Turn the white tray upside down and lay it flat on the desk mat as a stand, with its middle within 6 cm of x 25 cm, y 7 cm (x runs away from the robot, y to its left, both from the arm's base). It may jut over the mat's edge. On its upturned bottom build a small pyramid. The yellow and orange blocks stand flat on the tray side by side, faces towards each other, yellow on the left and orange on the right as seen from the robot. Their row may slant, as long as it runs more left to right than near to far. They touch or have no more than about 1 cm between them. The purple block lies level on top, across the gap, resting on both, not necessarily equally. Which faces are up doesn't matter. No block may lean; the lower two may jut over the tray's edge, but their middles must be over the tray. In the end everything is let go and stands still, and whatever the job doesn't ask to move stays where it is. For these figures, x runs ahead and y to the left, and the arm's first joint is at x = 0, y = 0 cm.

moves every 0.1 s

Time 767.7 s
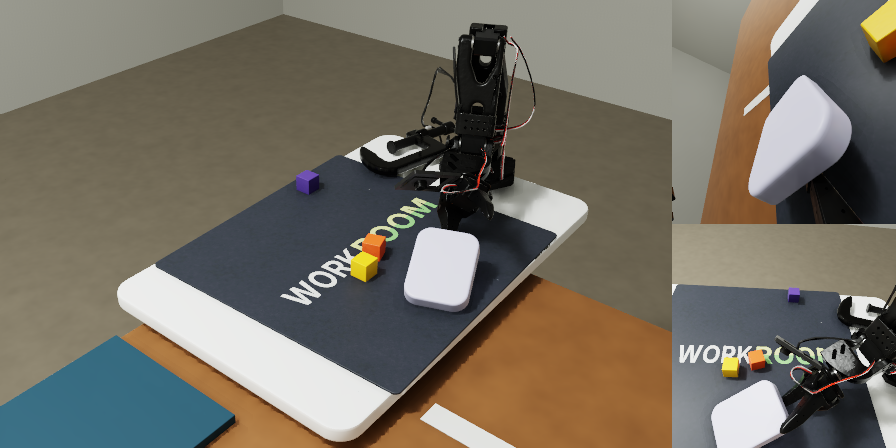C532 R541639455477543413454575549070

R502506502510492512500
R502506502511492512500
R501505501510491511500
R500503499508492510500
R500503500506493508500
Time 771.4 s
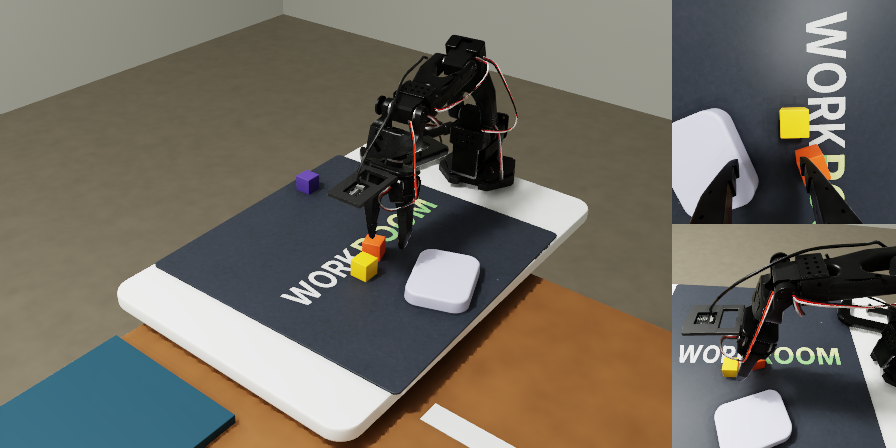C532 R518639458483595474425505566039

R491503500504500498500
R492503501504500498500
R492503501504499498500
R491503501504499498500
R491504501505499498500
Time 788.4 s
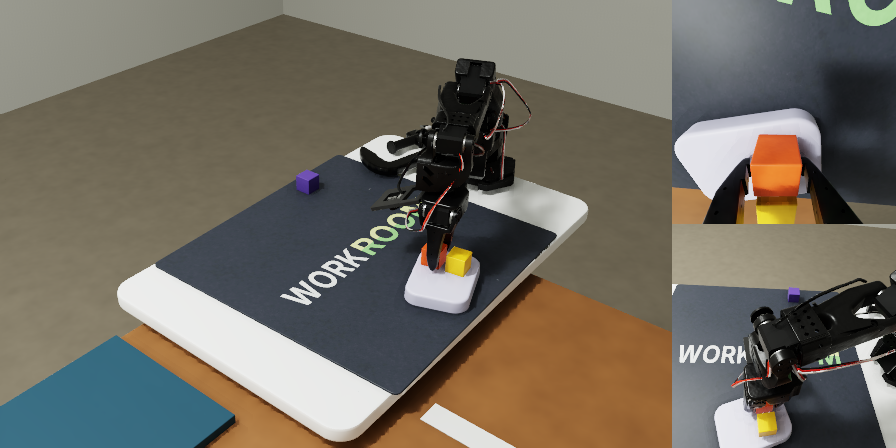C532 R536645456501600501547499588033

R498485504497501501515
R493475508495501502510
R488467511493502503500
R481476519496504502493
R474488528499507501493
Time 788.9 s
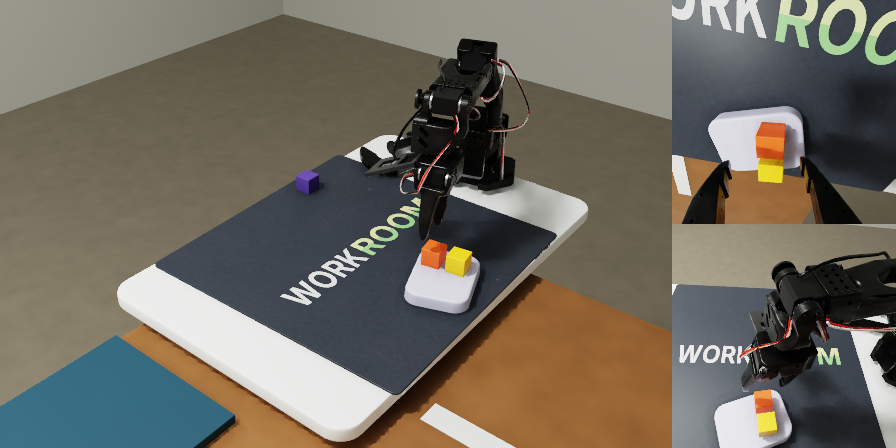C532 R533635462498600495547505588041

R472492531500508501495
R482494519499505501500
R482496518499507501500
R477497526500508501500
R474497531499510501500
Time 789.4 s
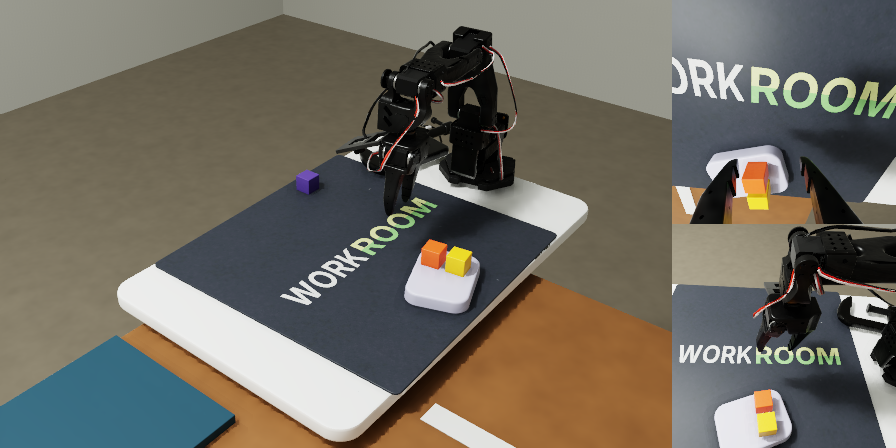C532 R523634473498600497554503584039

R483497520499507501500
R483498520500508501500
R478499528500509501500
R474500532500511501500
R483499521500508501500
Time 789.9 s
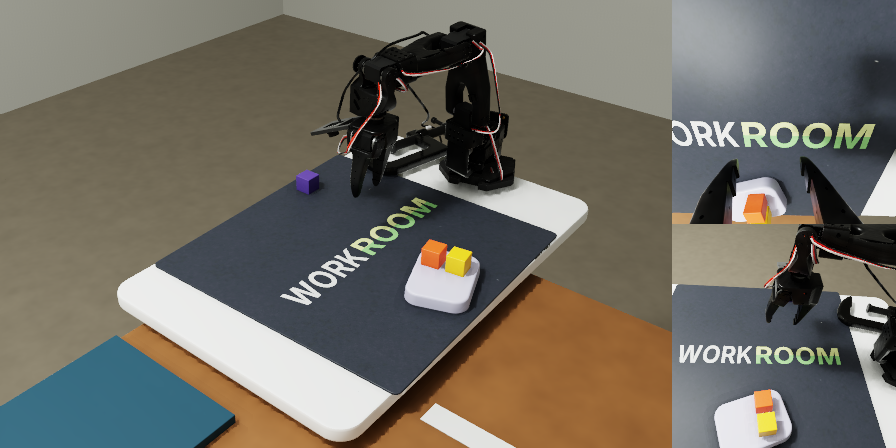C532 R514635484498600498563503578039

R484500521500507501500
R479502527500508501500
R475502532500511500500
R483501521500507500500
R484502522500504500500
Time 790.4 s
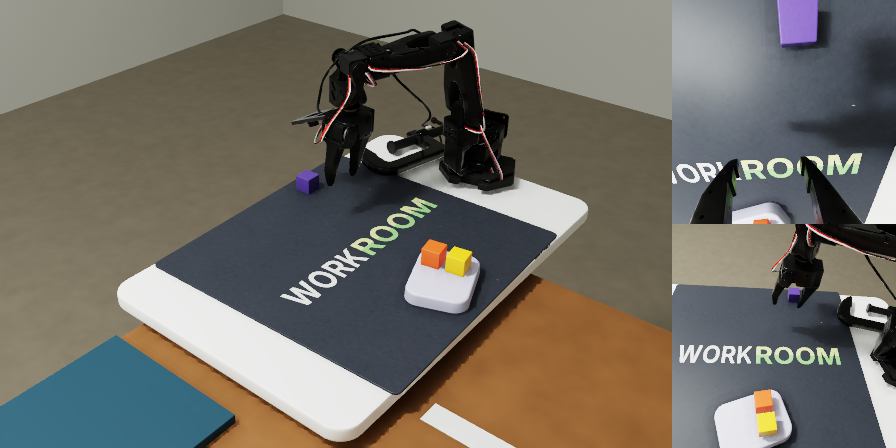C532 R506637495498600499568502573039

R481504527
R481504529500504499500
R485502522500504499500
R487502518500501500500
R489502517500498500500
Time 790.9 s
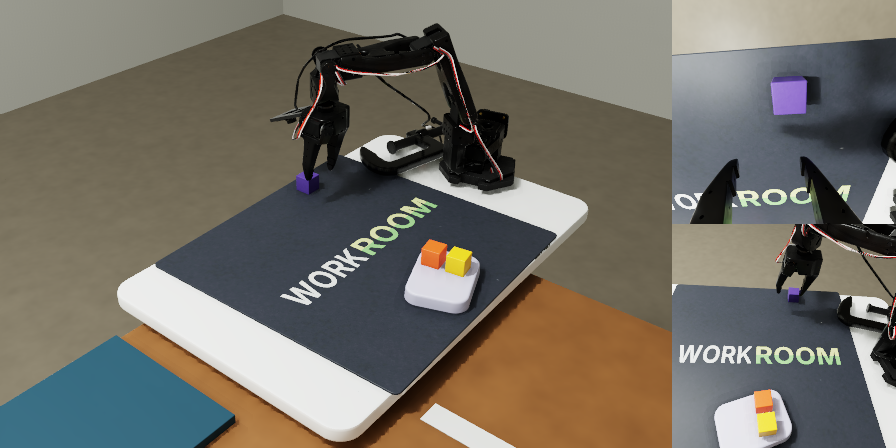C532 R498640504500600500567500574039

R491502516500498500500
R493501514
R494500512500500500500
R494500511
R494500511500500500500
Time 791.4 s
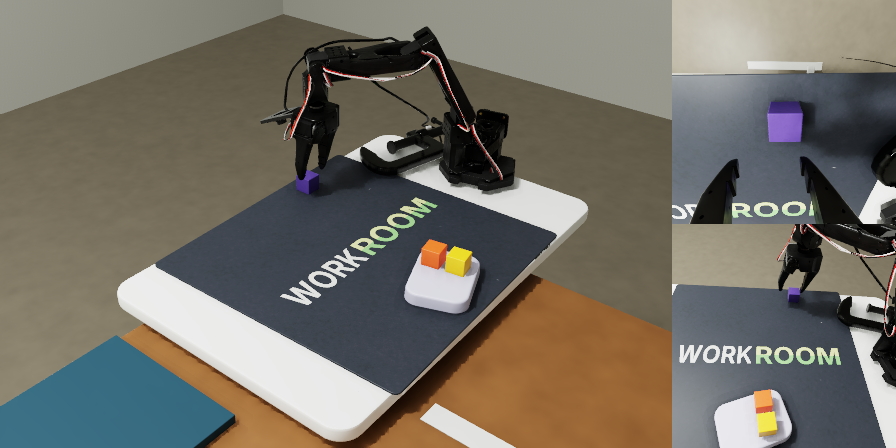C532 R495641507501600500562499578039

R494499511
R495499511500500500500
R497499508
R498498507
R498497506500503501500
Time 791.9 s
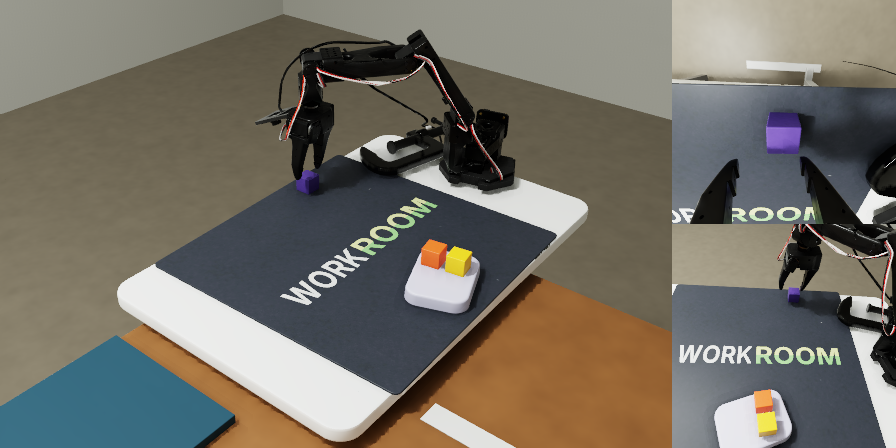C532 R494642509501600500560499580039

R499497506
R499497506
R499497506
R499498504
R499498502
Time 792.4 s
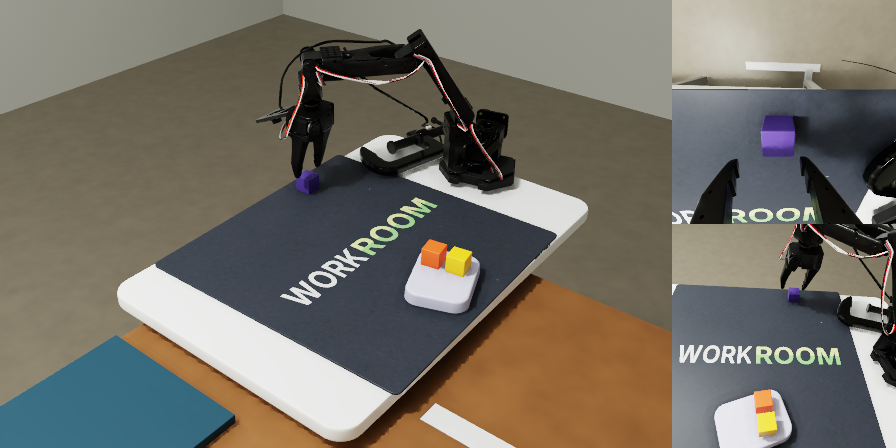C532 R494642510502600500562499579039

hold
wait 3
R499507501500502501500
R497515502500504501500
R500517501
R502517500
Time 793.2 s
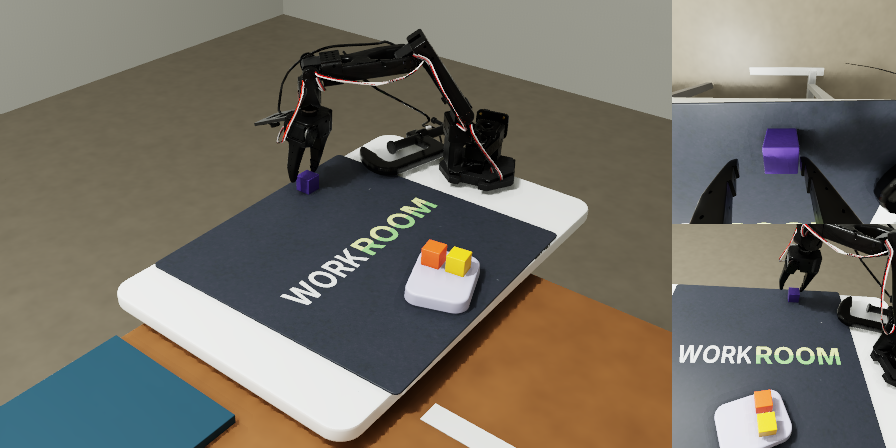C532 R492644511498600500564501577039

R503515500
R503511500
R502507500500500498462
R502505500500500498462
R502503500500500499476
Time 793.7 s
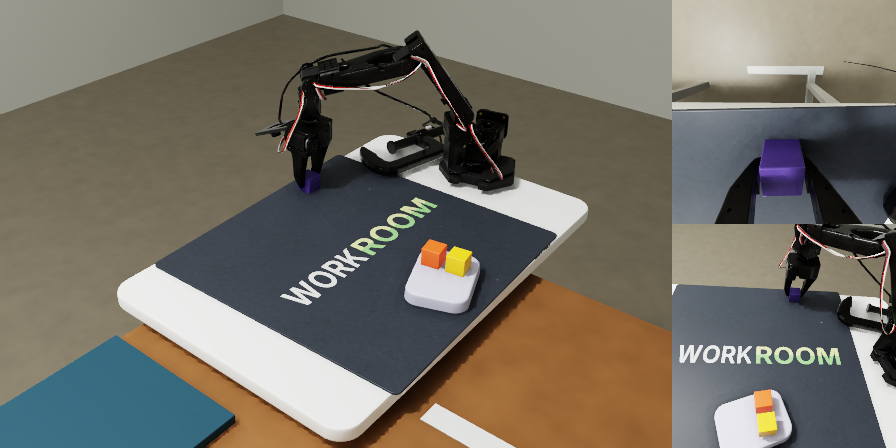C532 R493648511499600500564500577024

R502503500500500499478
R502503500500501499478
R502503500500500499478
R501490500
R500476500
R498481500
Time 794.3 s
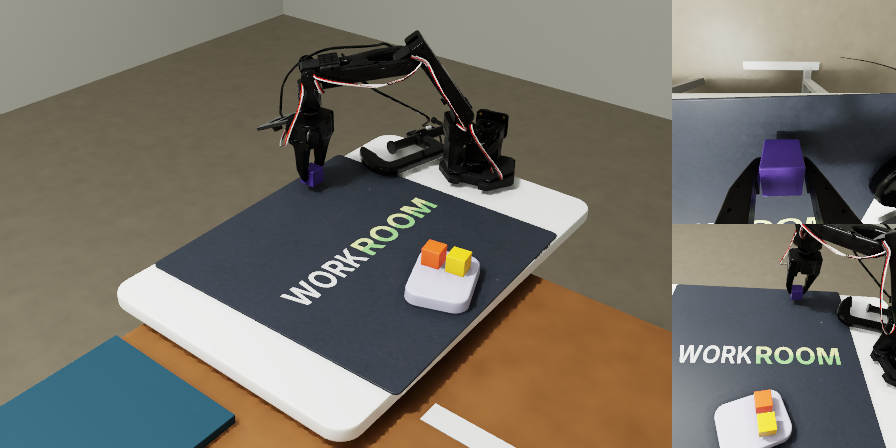C532 R494645511503600500564498577024

R497492500500500504490
R499497500
R499497500
R498498500
R499498500
hold
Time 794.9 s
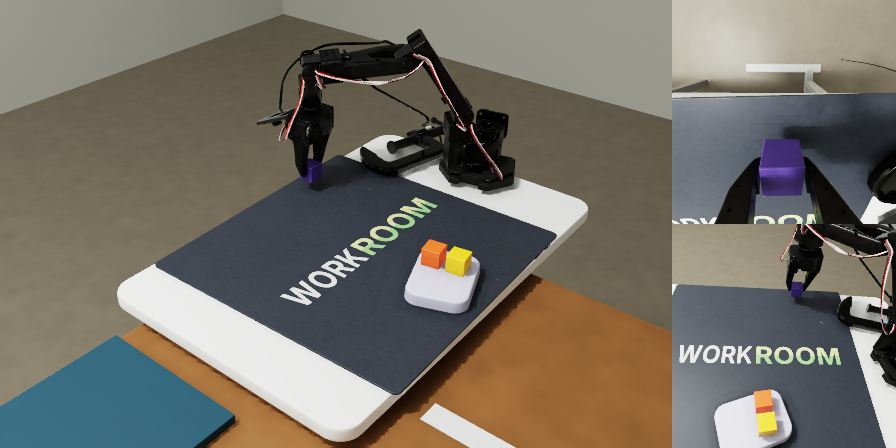C532 R493643511501600500564499577024

R499499500
hold
hold
hold
R507496489
R514492479500498501490
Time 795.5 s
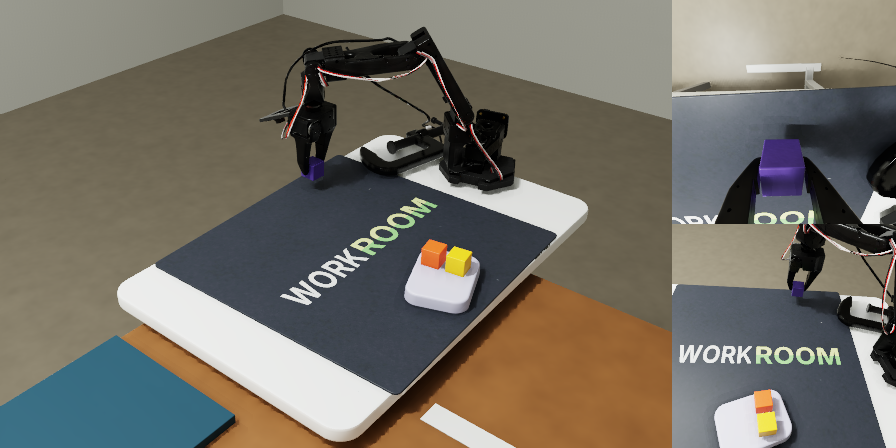C532 R495642510500600500566500575024

R518489473500496501490
R521489470500495501490
R522489470499495501490
R514494481500496501490
R515495481500495500490
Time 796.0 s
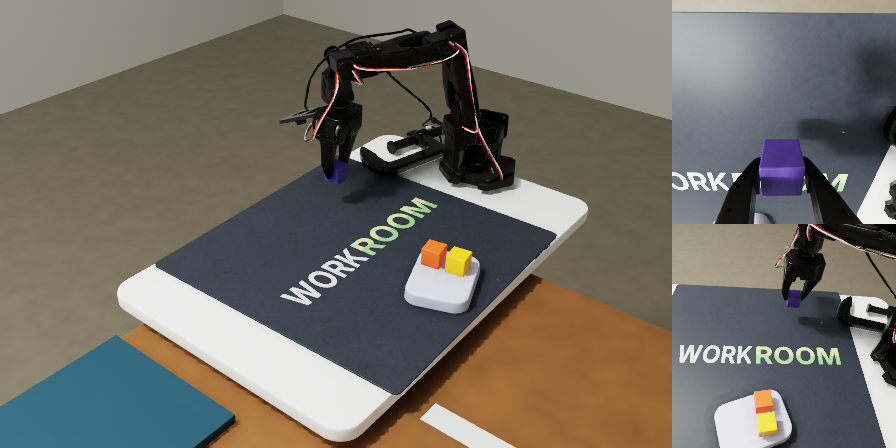C532 R504637498498600499562502579024

R521494475500494499490
R525493470500492500490
R517496481500495499490
R516496481500494500490
R520495474499493500490
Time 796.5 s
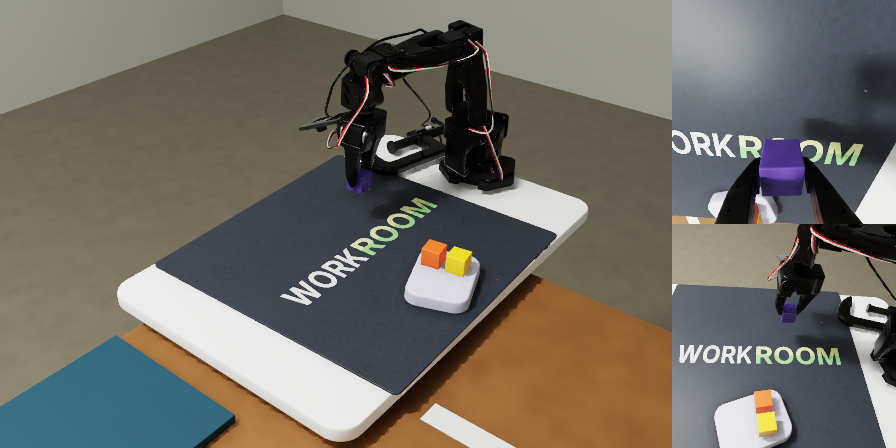C532 R512635487497600498556504583024

R524494469499490500490
R516496480500493500490
R516497480499494500490
R521497474499494500490
R525498470500492500490
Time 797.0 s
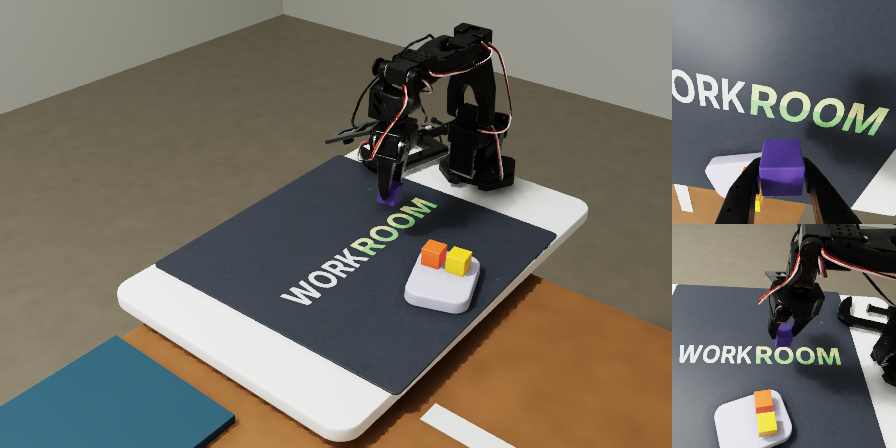C532 R522633475497600496547505588024

R516500481500494499490
R516501481500497499490
R521500474
R525501471499497499490
R517501481500497500490
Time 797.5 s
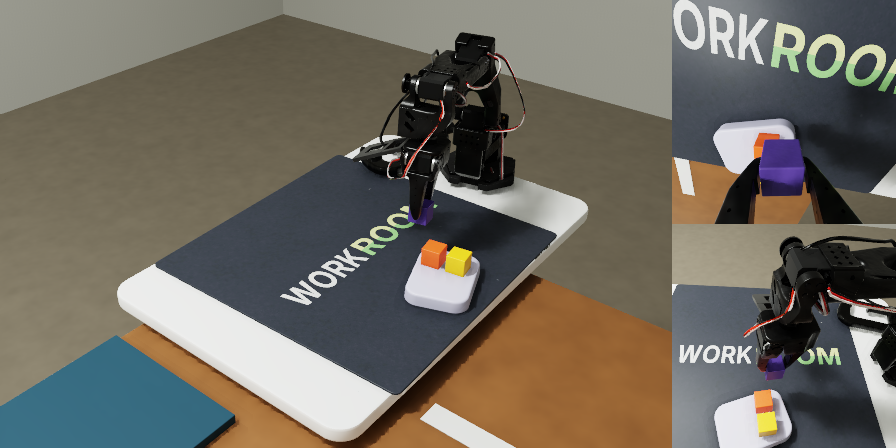C532 R531632463497600494545507589024

R515503485500500499490
R515505484499503499490
R515505484500502499490
R512504487500502499490
R511504490500501499490
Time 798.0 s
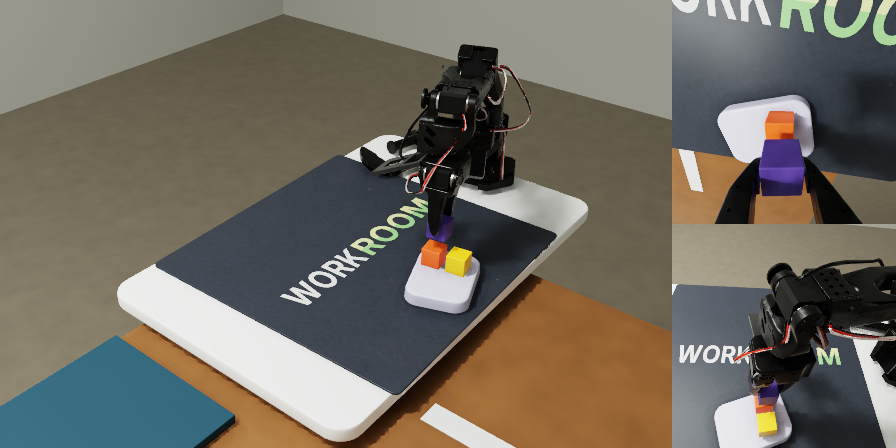C532 R535634457498600493550508586024

R508503494
R506504496
R505506498501500499490
R505508498
R504509498502499499490
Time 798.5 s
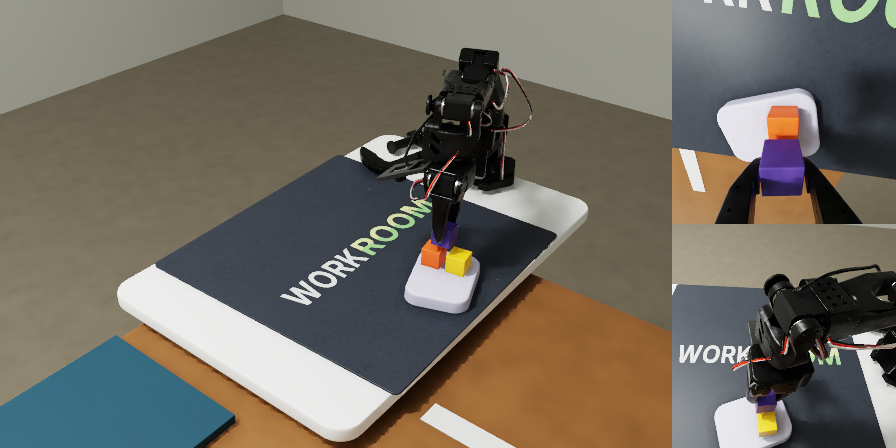C532 R537635455498600492552508585024

R504510499503498499490
R504507499
R504503499
R504502499
R504502499
R504502499
R504502499
R503502499
R503501499
R502501499
R502502500
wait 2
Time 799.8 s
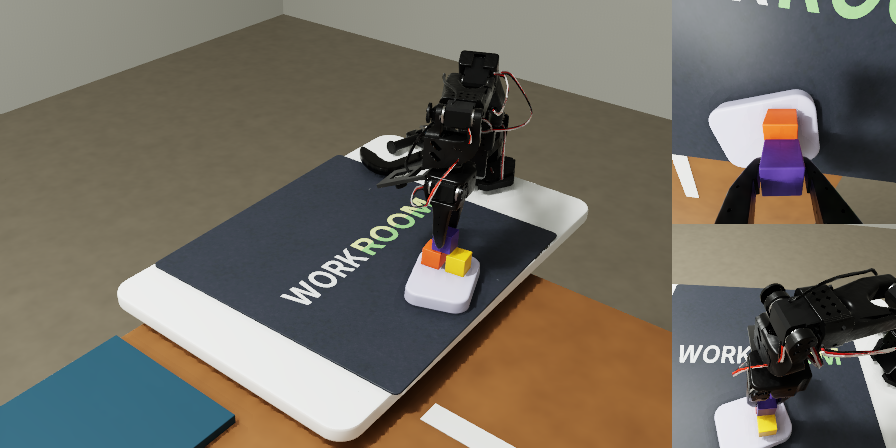C532 R537637455499600494552506585024

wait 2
R500500500500500500514
R500500500500500500508
R501496502500500500520
R498488504498502501515
R498477504492501502510
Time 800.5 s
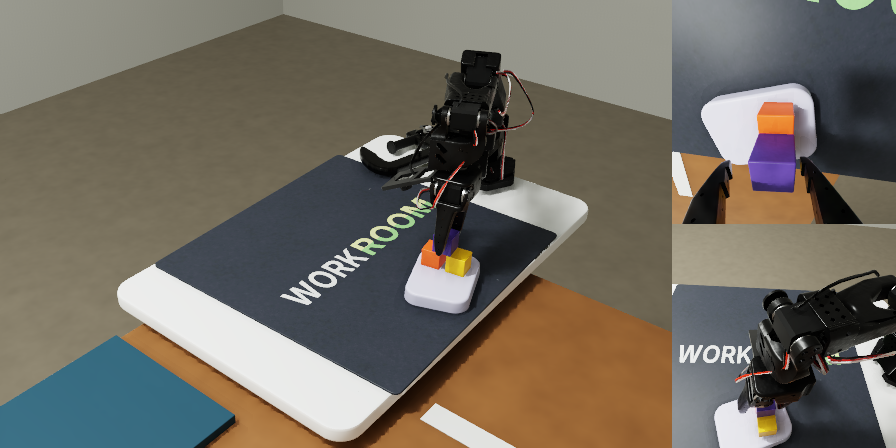C532 R539638455499600495550505587043

R498467503487501504500
R500462510484501504500
R503461518483501505500
R501476512489501503500
R498490503495501501500
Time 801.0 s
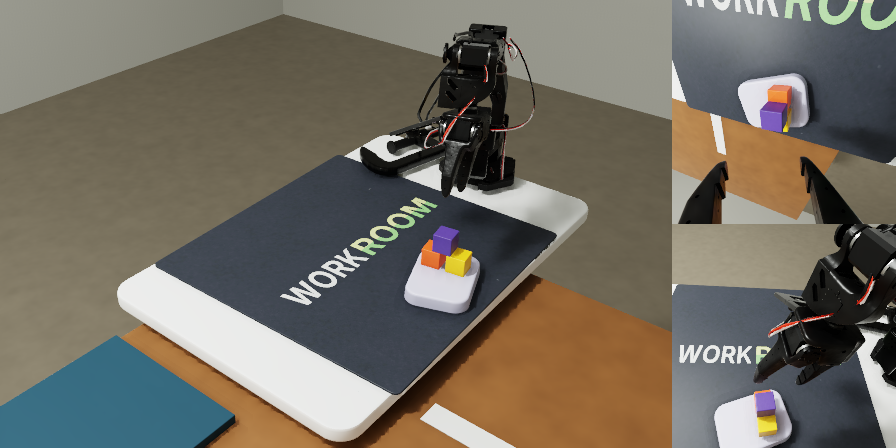C532 R540622460493596473549527583045

R498497501
R498497501
R498497502
R498497501
R498498501
R498498501
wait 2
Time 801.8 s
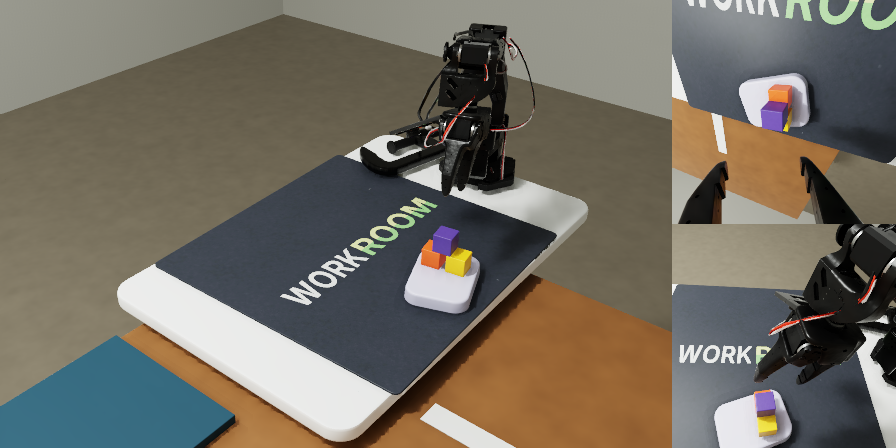C532 R540622460493596473549527583045

hold
hold
hold
hold
hold
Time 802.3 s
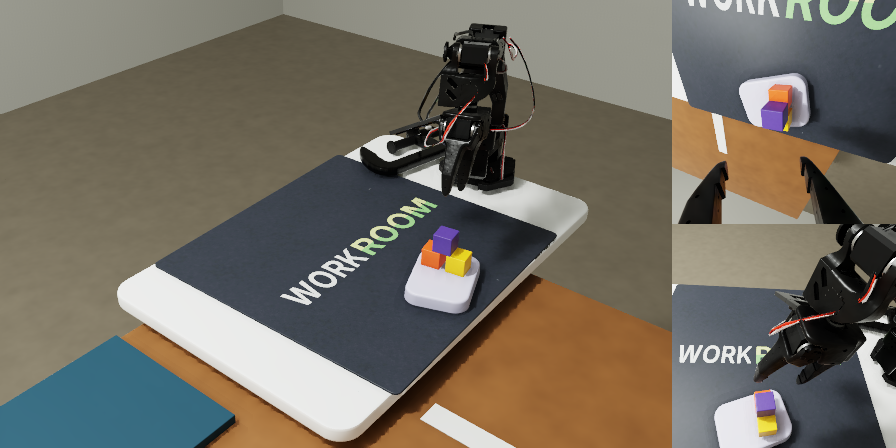C532 R540622460493596472549527583045

hold
hold
hold
hold
hold
